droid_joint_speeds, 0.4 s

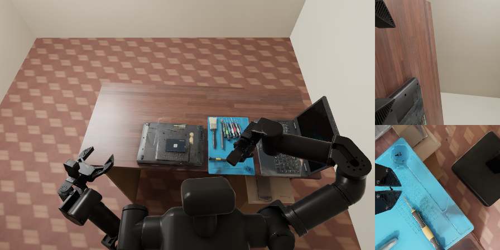R joints 41 -123 -44 -130 -17 11 70, 355 -203 48, 1 0 -100, 66 75 0, 6. L joints -2 8 58 -138 -11 54 -89, 378 438 122, 90 -36 -25, -38 -93 -1, 103. Camera -91 44 1098, 52 0 -85, -1 -100 -1

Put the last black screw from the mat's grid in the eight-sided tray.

[-0.25, 0.52, 0.28, -0.26, 0.26, 0.03, 0.21, 1.00, 0.00, 0.00, 0.00, 0.00, 0.00, 0.00, 0.00, 0.00]
